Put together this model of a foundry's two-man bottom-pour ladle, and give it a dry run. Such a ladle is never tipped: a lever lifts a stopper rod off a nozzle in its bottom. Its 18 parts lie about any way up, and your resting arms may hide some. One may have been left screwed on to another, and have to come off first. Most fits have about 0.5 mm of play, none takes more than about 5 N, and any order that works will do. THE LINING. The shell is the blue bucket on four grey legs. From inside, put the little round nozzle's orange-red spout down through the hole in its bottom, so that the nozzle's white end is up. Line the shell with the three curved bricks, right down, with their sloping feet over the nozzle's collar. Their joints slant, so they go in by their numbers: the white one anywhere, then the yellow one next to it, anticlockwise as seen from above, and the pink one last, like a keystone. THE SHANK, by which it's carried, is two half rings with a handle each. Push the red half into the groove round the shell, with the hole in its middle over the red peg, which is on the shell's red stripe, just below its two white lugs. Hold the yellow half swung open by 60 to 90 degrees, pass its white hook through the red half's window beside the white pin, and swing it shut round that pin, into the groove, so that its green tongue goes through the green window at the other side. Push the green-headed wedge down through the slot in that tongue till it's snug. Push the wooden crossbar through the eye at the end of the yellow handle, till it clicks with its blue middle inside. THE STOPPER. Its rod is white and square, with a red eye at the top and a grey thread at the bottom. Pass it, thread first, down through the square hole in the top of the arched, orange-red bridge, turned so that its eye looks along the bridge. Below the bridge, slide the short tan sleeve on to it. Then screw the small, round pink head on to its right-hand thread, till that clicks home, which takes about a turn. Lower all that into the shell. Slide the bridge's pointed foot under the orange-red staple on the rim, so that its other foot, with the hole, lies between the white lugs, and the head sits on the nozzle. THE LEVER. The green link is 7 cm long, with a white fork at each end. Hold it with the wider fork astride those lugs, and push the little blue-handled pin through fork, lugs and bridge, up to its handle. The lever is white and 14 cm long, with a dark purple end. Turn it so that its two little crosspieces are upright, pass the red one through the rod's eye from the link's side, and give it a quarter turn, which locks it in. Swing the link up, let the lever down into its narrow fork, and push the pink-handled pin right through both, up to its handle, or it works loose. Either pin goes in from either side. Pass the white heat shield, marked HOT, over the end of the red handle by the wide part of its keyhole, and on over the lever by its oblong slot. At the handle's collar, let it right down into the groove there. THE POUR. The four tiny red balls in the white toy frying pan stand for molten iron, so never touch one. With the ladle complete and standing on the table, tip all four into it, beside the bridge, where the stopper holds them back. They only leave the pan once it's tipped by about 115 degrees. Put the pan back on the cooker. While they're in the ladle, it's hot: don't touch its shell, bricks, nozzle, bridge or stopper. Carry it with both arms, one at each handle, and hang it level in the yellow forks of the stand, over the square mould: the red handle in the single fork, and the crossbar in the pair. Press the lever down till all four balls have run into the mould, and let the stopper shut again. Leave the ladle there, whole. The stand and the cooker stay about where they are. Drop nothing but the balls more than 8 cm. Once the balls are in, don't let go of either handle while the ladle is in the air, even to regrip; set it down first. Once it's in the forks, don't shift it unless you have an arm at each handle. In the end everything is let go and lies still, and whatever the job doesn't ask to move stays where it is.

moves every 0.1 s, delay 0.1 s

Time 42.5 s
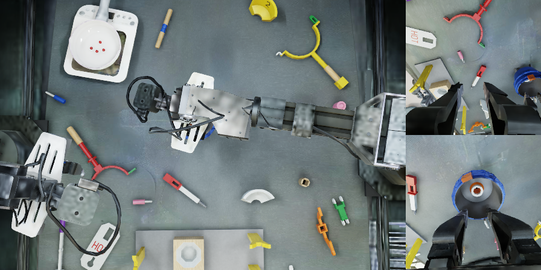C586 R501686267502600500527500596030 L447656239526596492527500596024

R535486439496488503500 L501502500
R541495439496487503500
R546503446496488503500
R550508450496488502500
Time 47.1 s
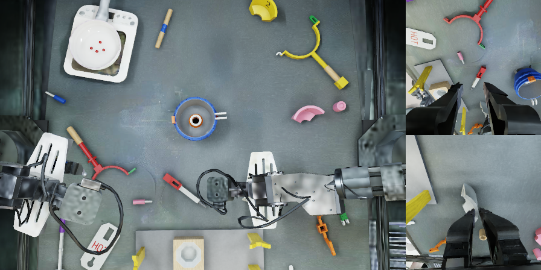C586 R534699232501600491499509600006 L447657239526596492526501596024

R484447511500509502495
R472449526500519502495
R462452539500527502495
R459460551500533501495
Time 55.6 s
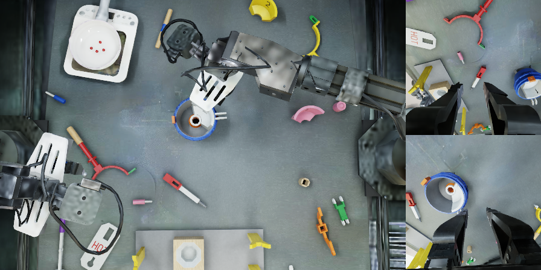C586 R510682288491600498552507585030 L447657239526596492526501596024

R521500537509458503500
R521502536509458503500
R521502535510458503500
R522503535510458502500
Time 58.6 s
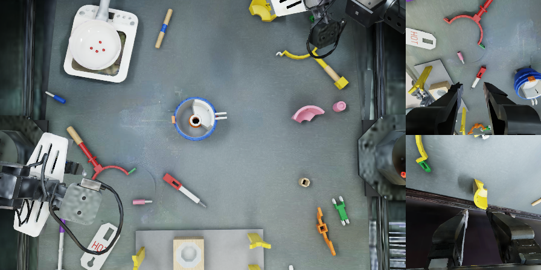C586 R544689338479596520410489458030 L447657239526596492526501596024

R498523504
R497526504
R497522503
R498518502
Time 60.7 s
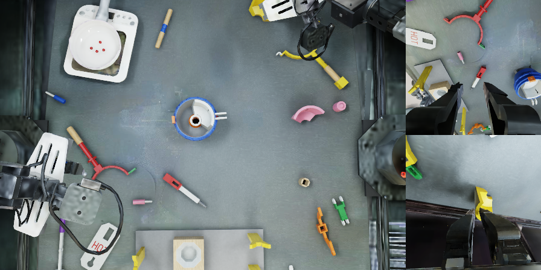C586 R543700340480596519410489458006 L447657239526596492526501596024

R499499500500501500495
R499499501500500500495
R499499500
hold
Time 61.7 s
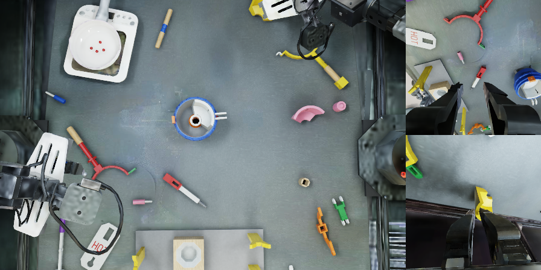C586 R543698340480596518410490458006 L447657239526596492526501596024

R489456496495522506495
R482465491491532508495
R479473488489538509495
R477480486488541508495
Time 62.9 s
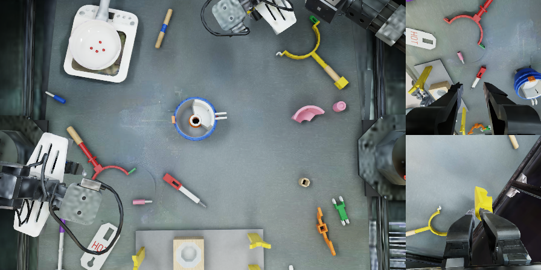C586 R524678326480598505457486589006 L447657239526596492526501596024

R476490477486542502495
R476490475486542501495
R477490476486542501495
R477491475486541500495
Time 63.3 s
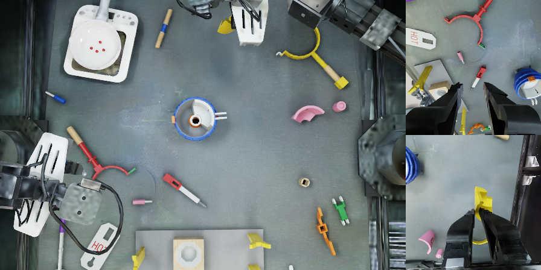C586 R517676317481598499511503599006 L447657239526596492526501596024

R477490475486541499495
R477490474486542498495
R477490474486542498495
R477490473487542497495
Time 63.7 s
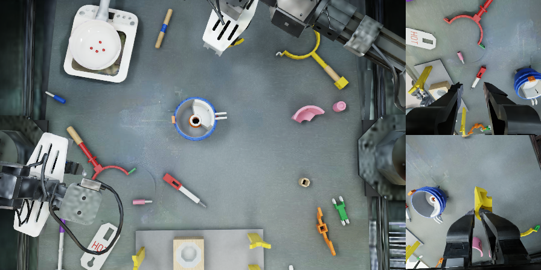C586 R509674308482598493562517577006 L447657239526596492526501596024

R479491474487542496495
R479491473487541495495
R480492474487541494495
R481492474488541493495
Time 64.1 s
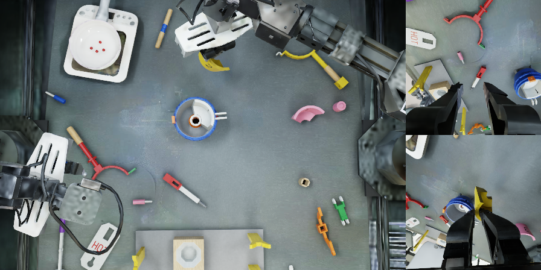C586 R503672299484598487591520537006 L447657239526596492526501596024

R481493474488541493495
R482494473489541492495
R482495473489541491495
R484497474489541490495
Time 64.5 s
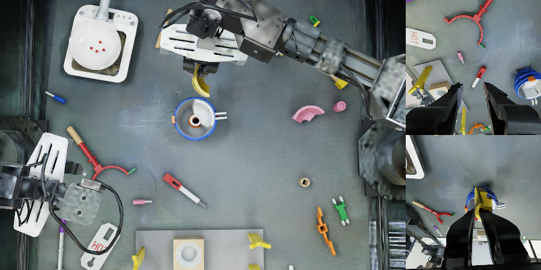C586 R496671289486597480596508474006 L447657239526596492526501596024

R485499474490541490495
R488505478492535490495
R489509481493530492495
R494517488496517495495
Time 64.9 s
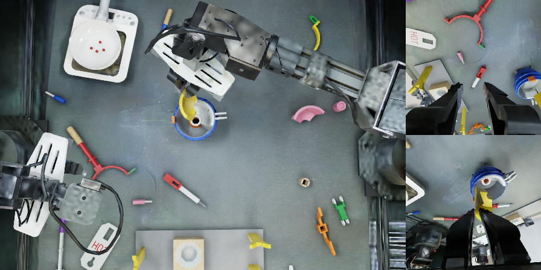C586 R491674280489596476574492433006 L447657239526596492526501596024

R497521495498507499495
R501516499
R502509500
R502502501
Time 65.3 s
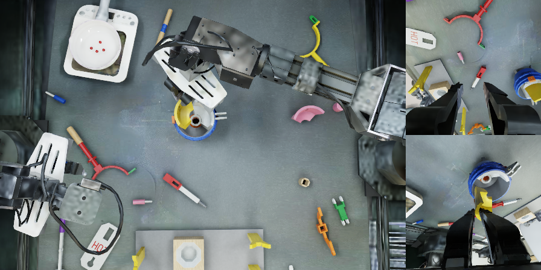C586 R490679279488596475570490429006 L447657239526596492526501596024

R502501501
R502500501
hold
hold
hold
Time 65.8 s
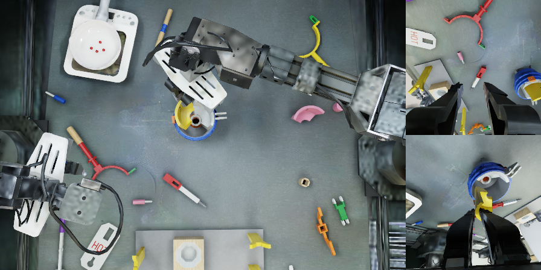C586 R490679278489596475570490429006 L447657239526596492526501596024

hold
R501498500
R500497500
R500498500
R500498500
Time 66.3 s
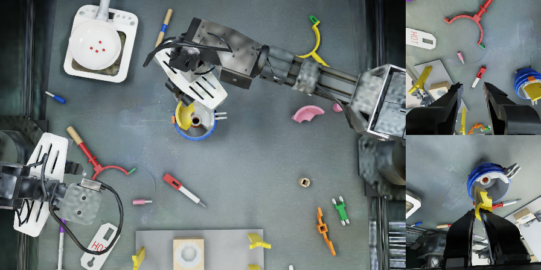C586 R491680278489596475570489429006 L447657239526596492526501596024

R500497501
R500497501
R500497501
R500498500
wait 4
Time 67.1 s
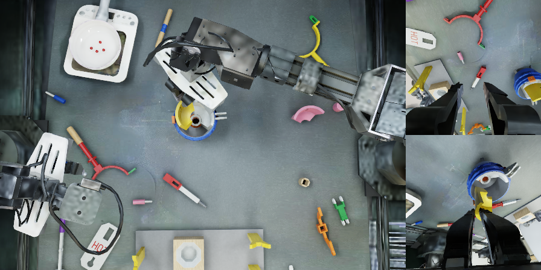C586 R491679278488596475570490429006 L447657239526596492526501596024

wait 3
R500507500501501500495
R500514500501503500495
R500519500
R499521500
R499521500
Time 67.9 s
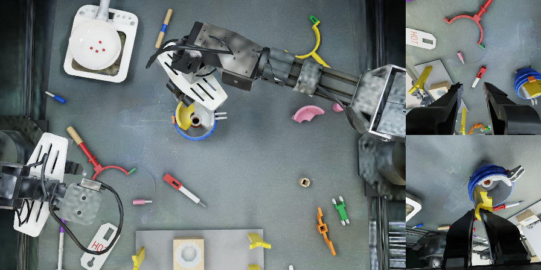C586 R491683279487596476569491428006 L447657239526596492526501596024

R499523499
R500518499
R500514498
R501511499
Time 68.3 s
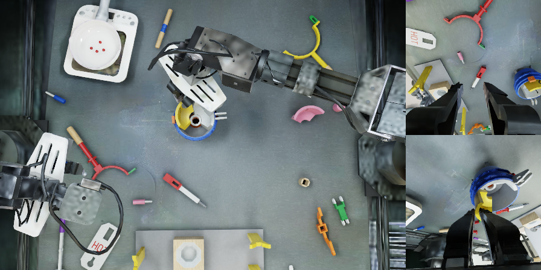C586 R490687279486596476568492427006 L447657239526596492526501596024

R501511498
R501510498
R500510499
R500507499
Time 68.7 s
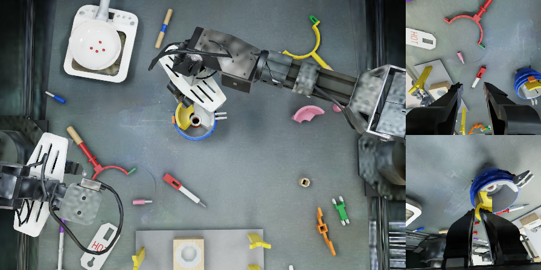C586 R490688279487596476568491427006 L447657239526596492526501596024

R500504499
hold
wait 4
R500503499
R500506499
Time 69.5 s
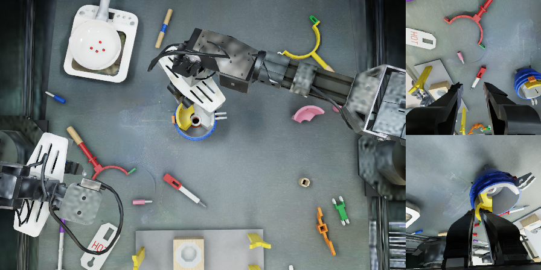C586 R490689279487596476568491427006 L447657239526596492526501596024

R501508499500501500495
R501509498
R500506499
R500502499
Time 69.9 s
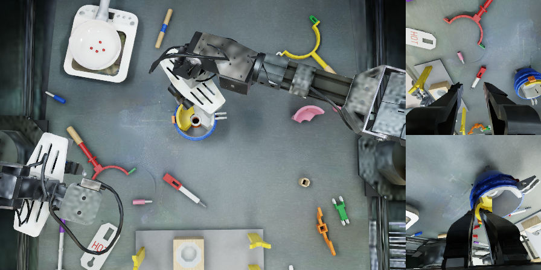C586 R490692278487596476568491427006 L447657239526596492526501596024

hold
hold
R501501500500500500514
R501501500500500500505
hold
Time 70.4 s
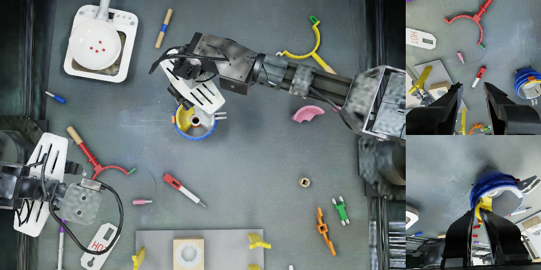C586 R490692278487596476567491427011 L447657239526596492526501596024

hold
hold
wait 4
R503490503
R505478505
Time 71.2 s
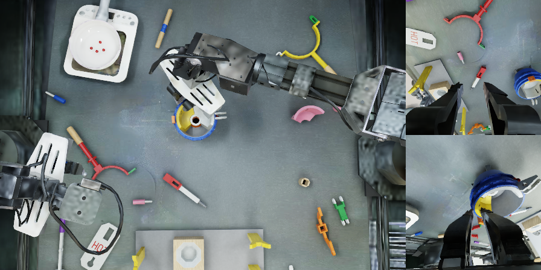C586 R490692278487596476568491427011 L447657239526596492526501596024

R516464511501503499520
R525453517502507499520
R546458521503513498512
R564472520503517495500
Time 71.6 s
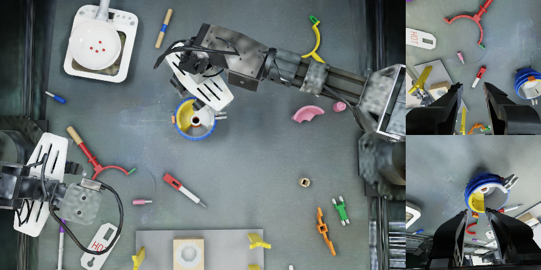C586 R499681281490597477564489424030 L447657239526596492526501596024

R574487515504518493500
R577496509504518493500
R577505502504517493500
R576510499503517493500
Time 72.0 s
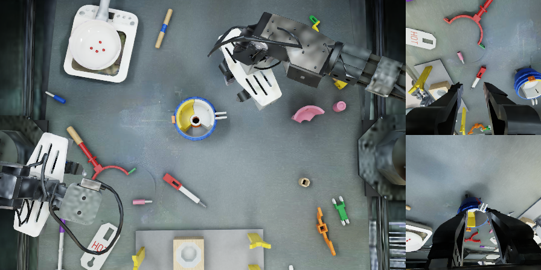C586 R524679284494598483546488412030 L447657239526596492526501596024

R575516496503516493500
R574520493503515493500
R573524489503514493500
R572526487503513493500
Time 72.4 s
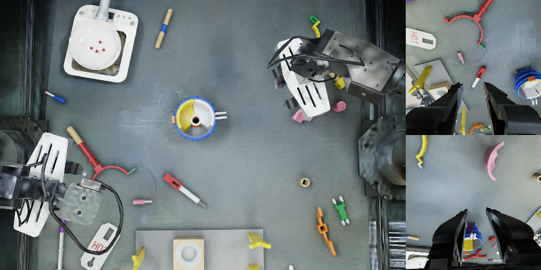C586 R547683282498599487531489406030 L447657239526596492526501596024

R546519491502509495500
R522511497500505497500
R507506500
R504504502
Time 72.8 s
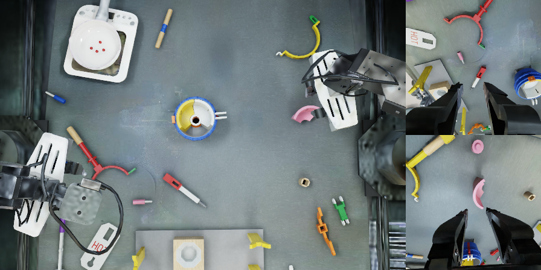C586 R561688279501599490523490403030 L447657239526596492526501596024

R503503502
R503503502
R502503501
R501503501
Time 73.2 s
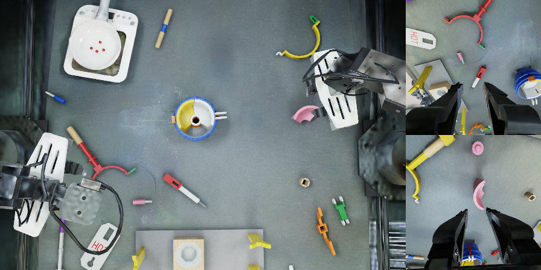C586 R561688280501599490522490403030 L447657239526596492526501596024

hold
hold
hold
hold
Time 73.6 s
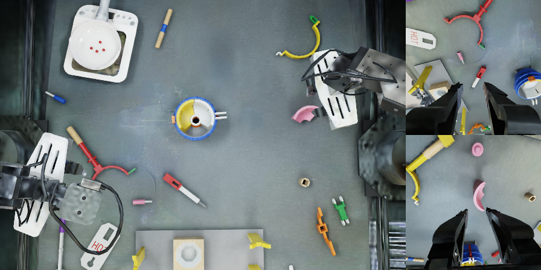C586 R561689280502599489521489403030 L447657239526596492526501596024

hold
R500508500501499501500
R500517500
R502522498
R501522497
R501518497
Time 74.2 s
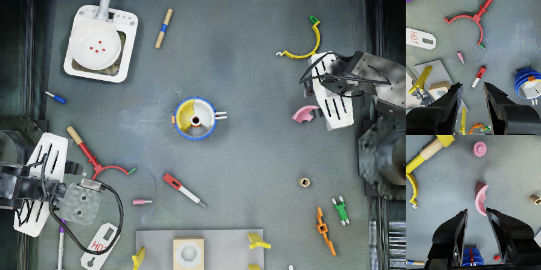C586 R562695280501600490521490403030 L447657239526596492526501596024

R501514497
R501511497
R500510497
R500507497
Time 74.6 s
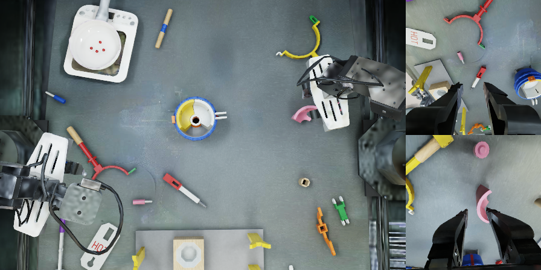C586 R562699280501600490520490403030 L447657239526596492526501596024

R500504497
R500501496
R501501496
R500501497
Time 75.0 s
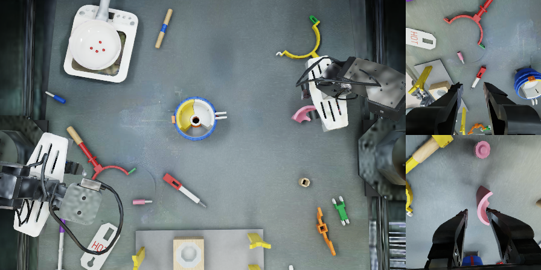C586 R562700280501600490520490403030 L447657239526596492526501596024

R500500498
hold
hold
hold
R500500500500499500471
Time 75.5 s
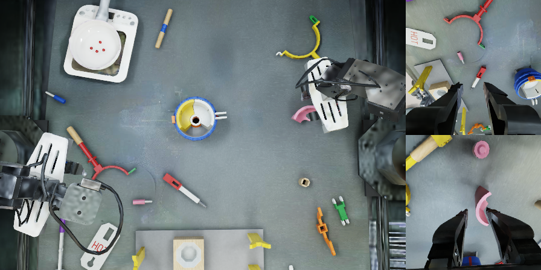C586 R562700279501599490522490403030 L447657239526596492526501596024

R500500500500500500471
R500500500500500500483
R500500500500500499495
R500500500500500500495
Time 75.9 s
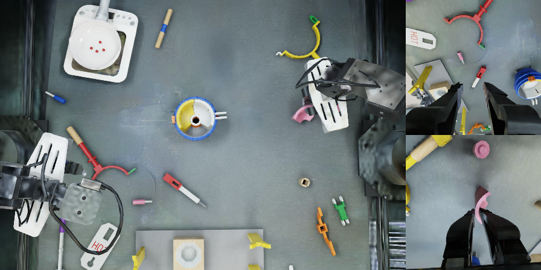C586 R562700279501599490522490403006 L447657239526596492526501596024

R500500500500500500495
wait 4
R500484500
R500469500
R489455502501489501495
R479450505502478502495
R469455505502465504495
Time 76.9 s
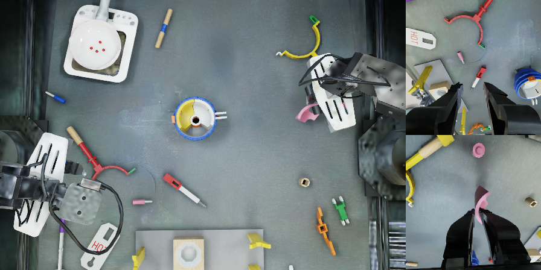C586 R560689279503599490534489406006 L447657239526596492526501596024

R464462505502458504495
R461470504502455503495
R460473503503455503495
R460476501503455503495
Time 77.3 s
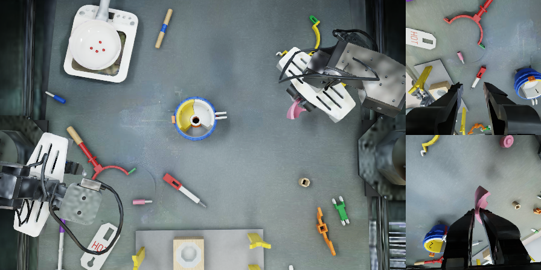C586 R550679279504600492573492432006 L447657239526596492526501596024

R460477500503455504495
R460479498503455503495
R461480498503455503495
R461482495503455503495
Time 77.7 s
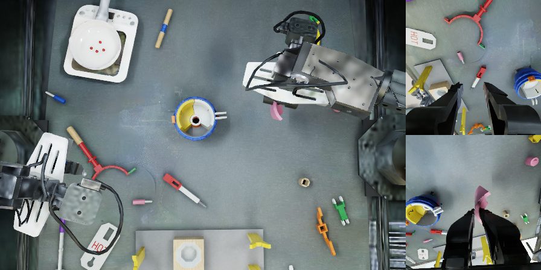C586 R537673278505600497598494483006 L447657239526596492526501596024

R461483494503455503495
R461485492503455502495
R461486491503455502495
R462487490502455502495
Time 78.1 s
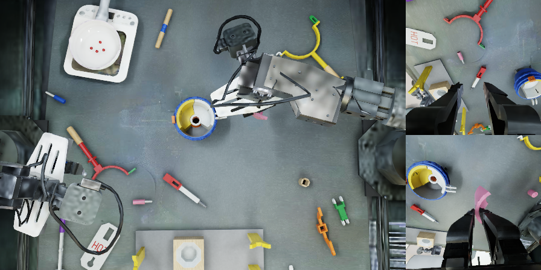C586 R523670275506600502588494546006 L447657239526596492526501596024

R462489489502455502495
R463490487503455502495
R464492485503455502495
R463495482503455502495
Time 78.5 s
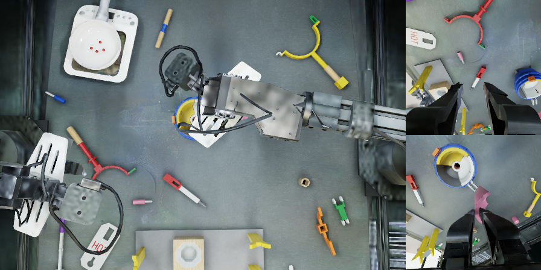C586 R513670271505600505555493584006 L447657239526596492526501596024

R464497481503455502495
R468504483503461502495
R472509485502467502495
R482513491501481503495
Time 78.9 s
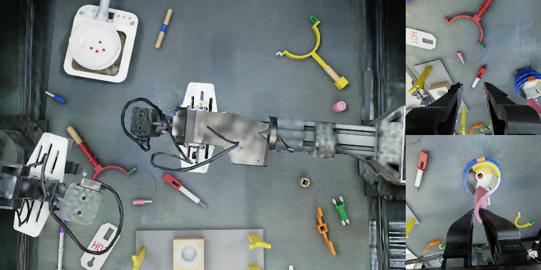C586 R501675263504599510499490600006 L447657239526596492526501596024

R489515498501492504495
R494507501501498504495
R498500502
R498494502
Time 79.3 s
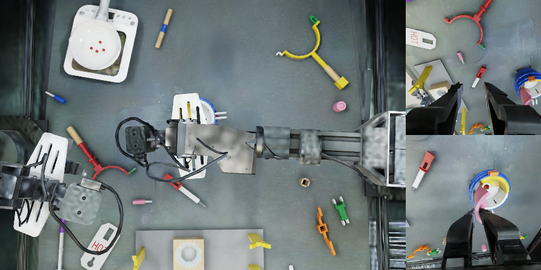C586 R499681262502599511493490599006 L447657239526596492526501596024

R498493502
R498491502
R498491502
R499492502
R499492501
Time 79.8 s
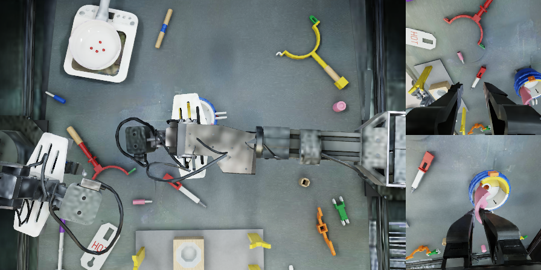C586 R499681262501599511492489599006 L447657239526596492526501596024

R499493500
R500495500
R499496500
R500498500
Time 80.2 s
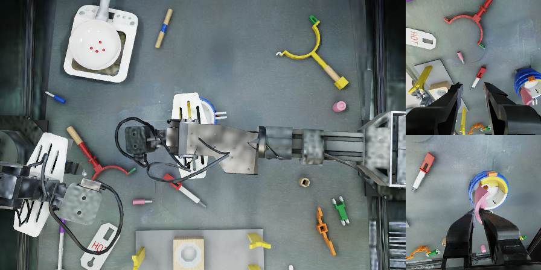C586 R498679262500599511492489599006 L447657239526596492526501596024

hold
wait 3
R500507501499501500495
R500514501498502500495
R500520502
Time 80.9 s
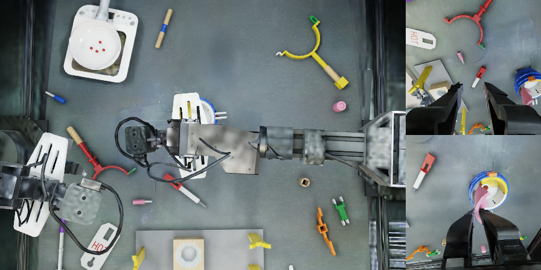C586 R498680262499599510492490599006 L447657239526596492526501596024

R501522502
R501524502
R501525501
R501520501
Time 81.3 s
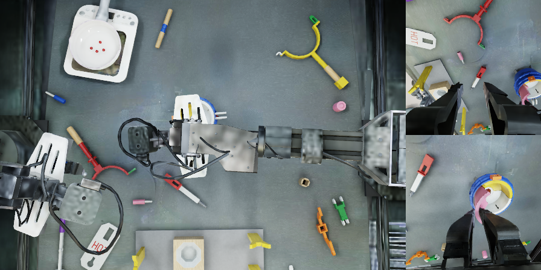C586 R498685262498600510492490599006 L447657239526596492526501596024

R501514501
R501511501
R501510501
R502509501
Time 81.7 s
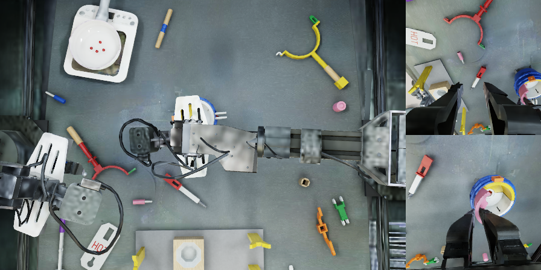C586 R498687262497600510492490599006 L447657239526596492526501596024

R502509501
R501508502
R500505502
R501503501
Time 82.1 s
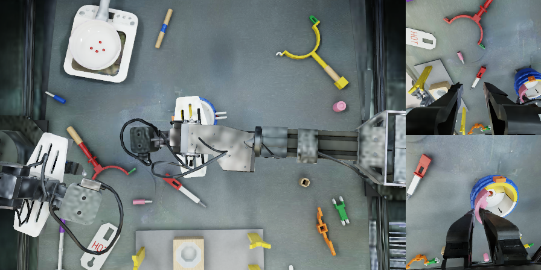C586 R498689262499600509493491599006 L447657239526596492526501596024

hold
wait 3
R500502500
R500504500
R499506500
